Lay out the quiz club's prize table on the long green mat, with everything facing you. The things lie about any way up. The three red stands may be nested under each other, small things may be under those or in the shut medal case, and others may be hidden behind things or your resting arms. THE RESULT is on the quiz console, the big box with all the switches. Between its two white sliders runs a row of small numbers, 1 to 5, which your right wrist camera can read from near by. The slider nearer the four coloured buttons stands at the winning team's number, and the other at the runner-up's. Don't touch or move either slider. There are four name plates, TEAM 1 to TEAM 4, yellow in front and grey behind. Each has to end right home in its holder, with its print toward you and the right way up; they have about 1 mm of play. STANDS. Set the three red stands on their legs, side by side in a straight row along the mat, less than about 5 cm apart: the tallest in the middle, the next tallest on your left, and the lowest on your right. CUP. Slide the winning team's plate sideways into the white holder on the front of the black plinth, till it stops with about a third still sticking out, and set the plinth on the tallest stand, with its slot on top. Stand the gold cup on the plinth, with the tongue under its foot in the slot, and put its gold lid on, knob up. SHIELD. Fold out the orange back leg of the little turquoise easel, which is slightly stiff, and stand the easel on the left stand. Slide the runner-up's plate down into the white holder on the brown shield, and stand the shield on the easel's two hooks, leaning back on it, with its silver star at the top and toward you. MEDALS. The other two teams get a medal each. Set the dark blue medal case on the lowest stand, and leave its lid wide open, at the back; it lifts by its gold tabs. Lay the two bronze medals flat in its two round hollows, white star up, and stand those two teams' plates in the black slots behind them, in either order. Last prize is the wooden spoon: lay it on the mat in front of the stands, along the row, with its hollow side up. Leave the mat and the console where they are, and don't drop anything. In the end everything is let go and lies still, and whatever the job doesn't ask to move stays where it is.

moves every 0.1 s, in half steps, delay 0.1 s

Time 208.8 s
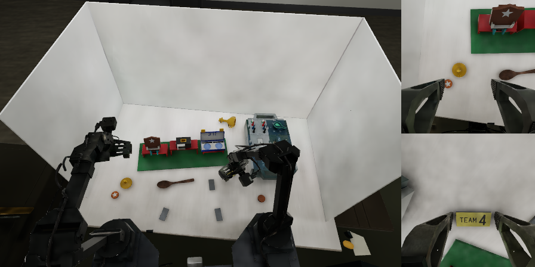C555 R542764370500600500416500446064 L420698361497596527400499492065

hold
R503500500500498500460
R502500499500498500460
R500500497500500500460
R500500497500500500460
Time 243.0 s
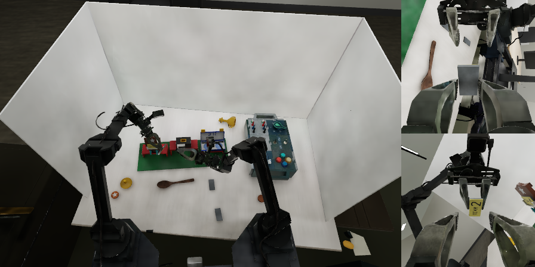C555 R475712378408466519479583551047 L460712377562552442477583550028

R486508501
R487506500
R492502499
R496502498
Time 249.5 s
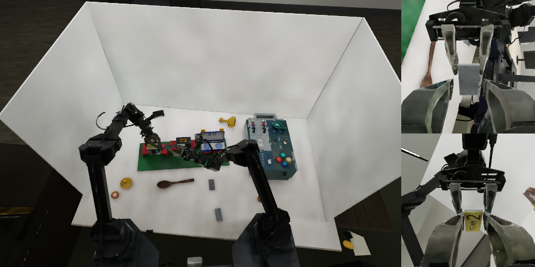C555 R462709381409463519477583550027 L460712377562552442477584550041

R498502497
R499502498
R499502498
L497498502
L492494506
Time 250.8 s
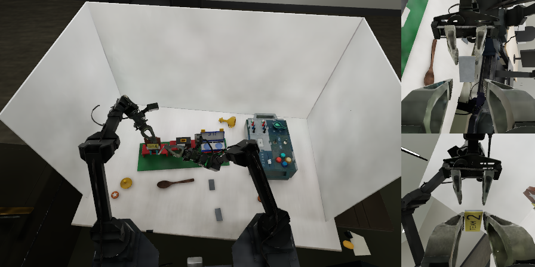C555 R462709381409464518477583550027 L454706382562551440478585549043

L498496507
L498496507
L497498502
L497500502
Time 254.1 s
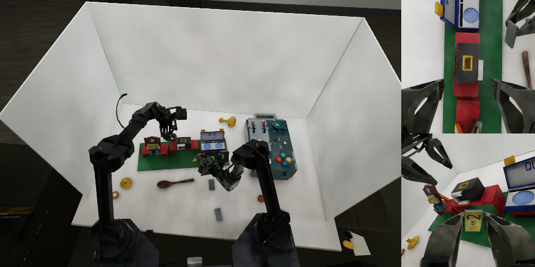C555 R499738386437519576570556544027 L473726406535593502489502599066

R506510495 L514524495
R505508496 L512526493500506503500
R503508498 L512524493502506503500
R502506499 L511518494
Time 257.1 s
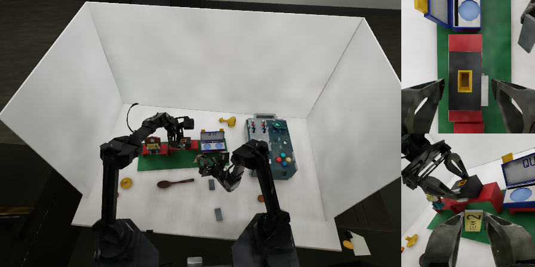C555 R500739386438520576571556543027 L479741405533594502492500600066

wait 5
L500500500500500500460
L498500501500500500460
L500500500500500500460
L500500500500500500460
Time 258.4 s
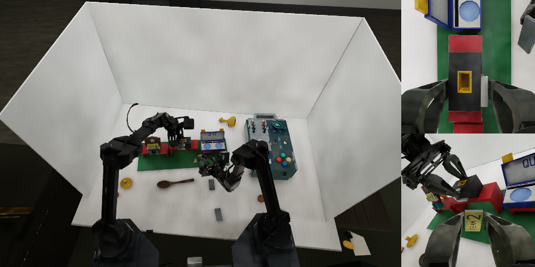C555 R500739386438520576571556543027 L480741405533594502491501600051

R493496518488516527490 L498466504
R487492523489518531490 L499454508503500498490
R483488521491518534490 L501456512
R486486521490518536490 L502460516508500497490
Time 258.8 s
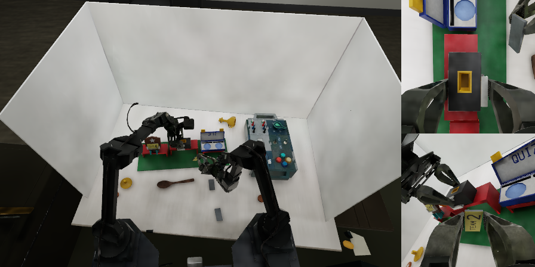C555 R501740388443518580565569531027 L479741404533594499492504600051

R486486521490518536490 L501466514508500497490
R487486520490518536490 L502466516508500497490
R486488518492518536490 L501468514508500497490
R485486517494518538490 L501466514508500497490
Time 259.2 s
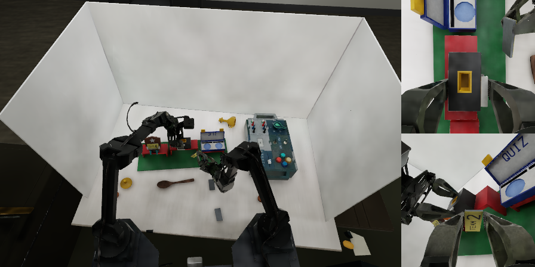C555 R500739391450513585552584517027 L480739404533594499492503600051

R487486515494518538490 L501476512
R487486513494516538490 L497484510
R487486513494516538490 L496494505
R490486513495516539490 L498498504
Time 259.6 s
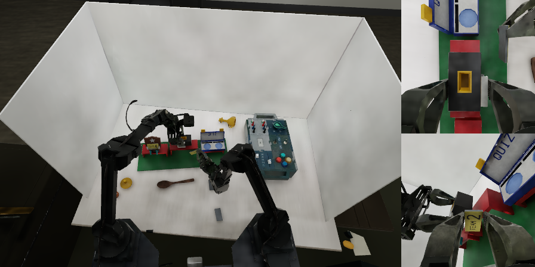C555 R500738394458508590533594507027 L480736405534594502492501600051

R489486511495516539490 L498500501
R487490510496514538490
R484490512498512530490
R484492515499508521490
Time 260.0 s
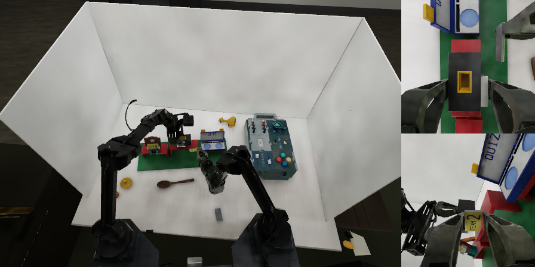C555 R499738395465504594512599500027 L480736406535594502492501600051

R482490516501504517490
R482492516501504517490
R482492516499504516490
R483492511500502510490
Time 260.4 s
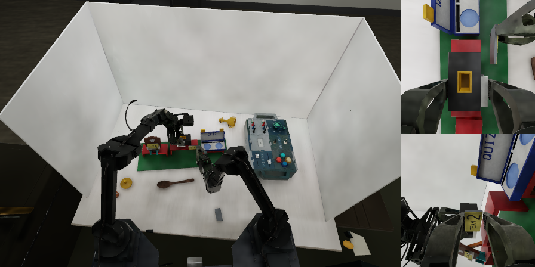C555 R498737398469502595503600499027 L480736406535594502492501600051

R485494504
R488494501
R487494500
R487492500
R487490500
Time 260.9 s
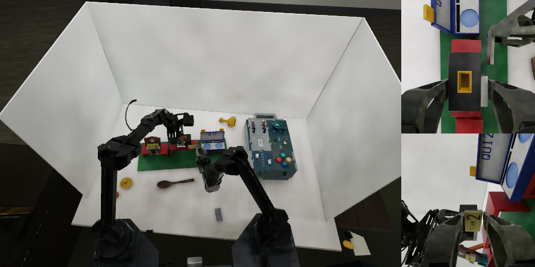C555 R498737399470502595501600498027 L480736406535594502492501600051

R490492500
R494494502
R496496501
R498496501
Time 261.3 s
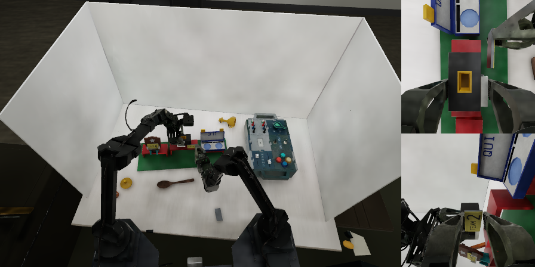C555 R497737399470501595500600499027 L480736406535594502492501600051

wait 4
R496496505
R496494511502502499490
R497494512
R497494512502502496490
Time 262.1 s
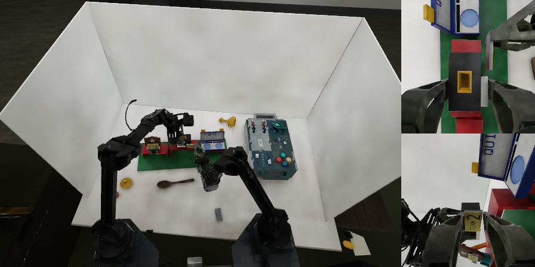C555 R496736400470501595499600499027 L480736406535594502492501600051

R495494516502504496490
R498494514
R499496508
R505498506
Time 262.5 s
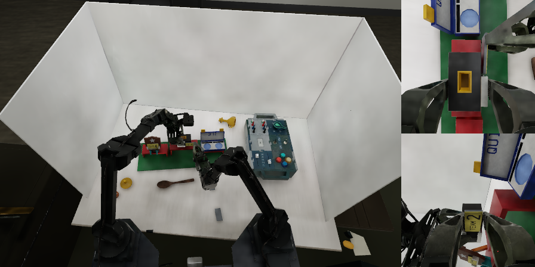C555 R495736401471500596500600500027 L480736406535594502492501600051

R504498505
R502498503
R505498504
R502498503
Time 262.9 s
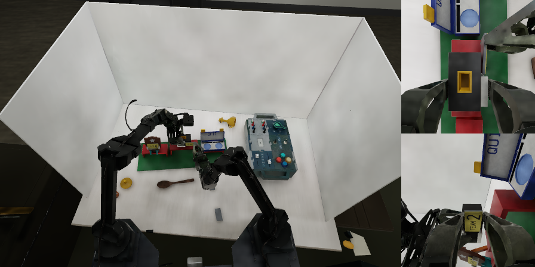C555 R495736401471500596501600500027 L480736406535594502492501600051

R504498502
R504498502
hold
R500498503
R501494504501498502490
R500494503
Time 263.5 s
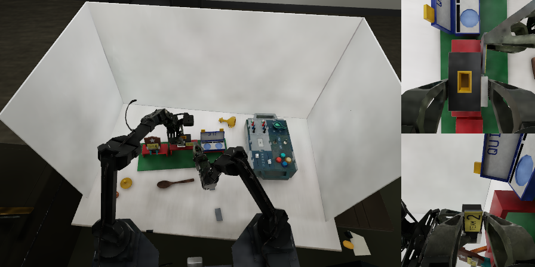C555 R495736402471500596501600500027 L480736406535594502492501600051

R500494503
R497496500
hold
R496496501
R494500499
R489498499
R486498498
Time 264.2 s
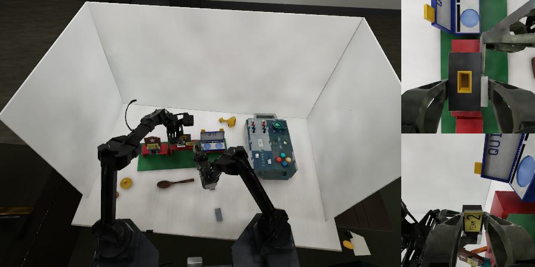C555 R495736402471500596501600500027 L480736406535594502492500600051

R486498498
R483498498
R486498498 L503502498
R489500496 L505500496
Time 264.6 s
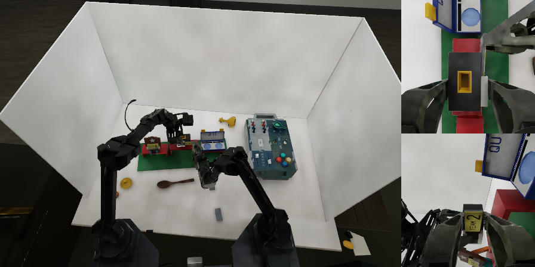C555 R493735402471500596501600500027 L479736406535594503491500600051

R492500496
R493502498
R495504496
R495502496
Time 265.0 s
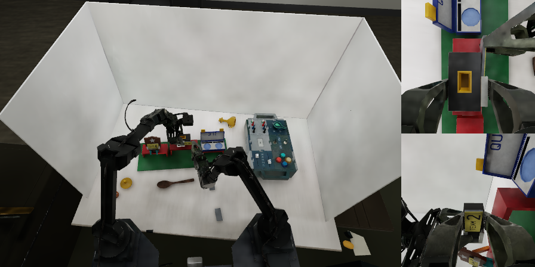C555 R493735402471500596501600500027 L479736406535594503491500600051

R498504497
R495502496
R498504497
R498504497
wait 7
R493502500
R487500500
R478500497
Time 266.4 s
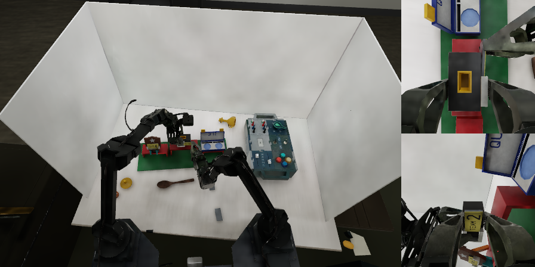C555 R492735402471500596501600501027 L479736406535594502492501600051

R476502498
R483502498
R484500499
R484502499
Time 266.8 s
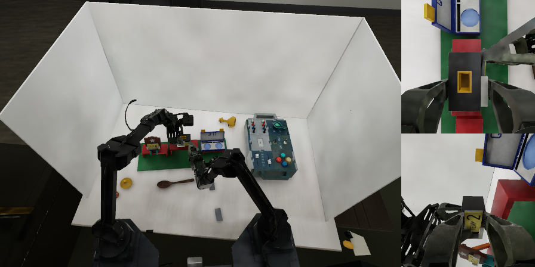C555 R489736402471500596500600501027 L479736406535594502492501600051

R482502499
R487500500
R486500498
R479500496
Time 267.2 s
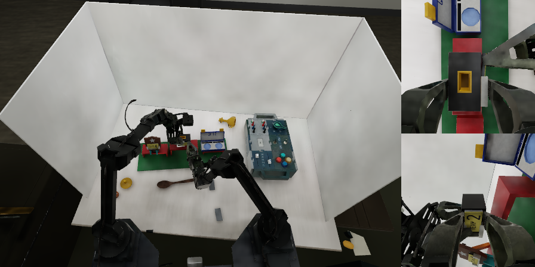C555 R487736402471500596500600500027 L479736406534594503492500600051

R482500496
R484498495 L505500496
R488500494 L506500495
R488498494 L506498498
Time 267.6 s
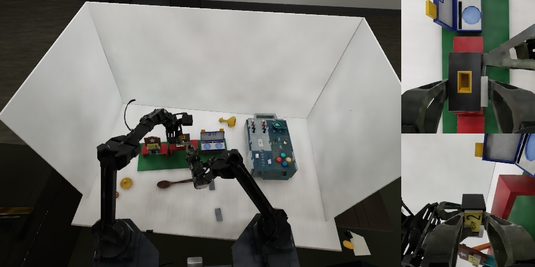C555 R486736402472500596500600500027 L478736406534594503492500600051

R486498495 L506498498
R488498494 L506498498
R488500494 L506498498
R489500496 L506498498
R491500494 L505502496
R494500495 L506500498
R491498494 L508500497
R494500495 L506500498
R492498496 L508500497
R495498496 L508500497
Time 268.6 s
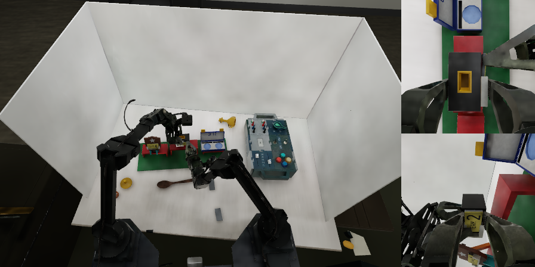C555 R486736402472500596501600500027 L478736406534594503491500600051

R492498496 L507498500
R492500496 L507498500
R495498496 L507498500
R496500498 L504500499
R496498498 L506500501
R496496498 L506500498
R495500496 L506498498
R496498498 L504500499
L504500499
L506498501
L504500499
L504498499
L507498500
L504500499
L506500498
hold
R496500498 L504500499
L504498499
L506496501
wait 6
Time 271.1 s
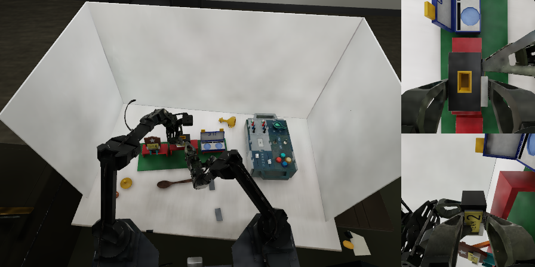C555 R485736402471500596501600500027 L479736406535594502491501600051

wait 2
R503500500500500500515
R502500499500500500515
R502500499500500500513
R509504506 L492500503
R509504506 L493500500
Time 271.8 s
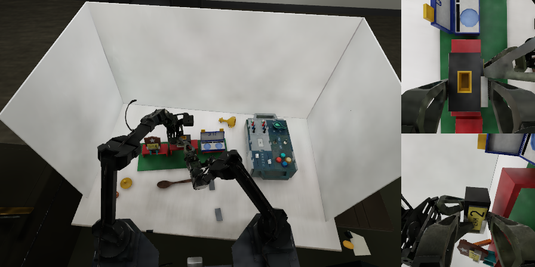C555 R484735401470499595500600501040 L480736406535594502492501600051

R508504504 L494498505
R508502504 L494500502
R509502498 L494500502
R512500493 L492500503
R514500479 L494498505
R520502470 L494502502
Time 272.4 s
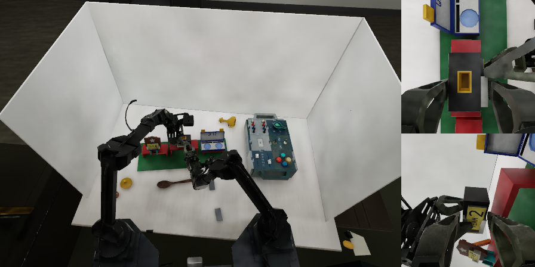C555 R484736400470500595501600501041 L480736405535594502492501600051

R519498478 L488500507
R517494479 L485502507
R519492483 L484498509
R522490483 L486502505
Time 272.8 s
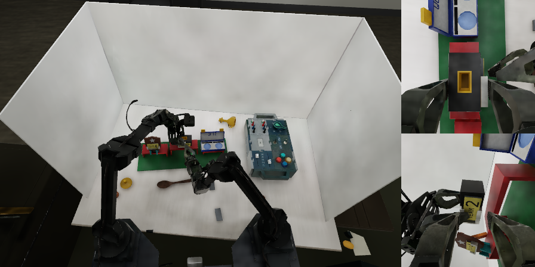C555 R484737395468500595501600500041 L481736405535594502493501600051

R531490491501506502500 L489500506
R536490498501510502500 L489500506
R533490497501510502500 L491500504
R532490496501508502500 L492500503
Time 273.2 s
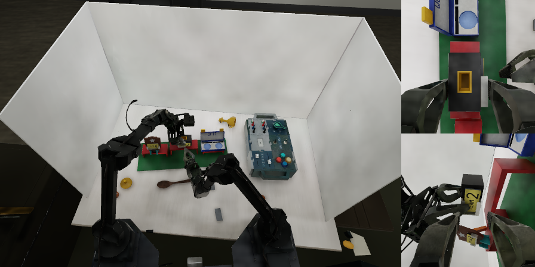C555 R484737391467500594501600500041 L480736405535594502492501600051

R530492500501508502500 L496502501
R532492506500508500500
R531492511500508500500
R528492514501508502500
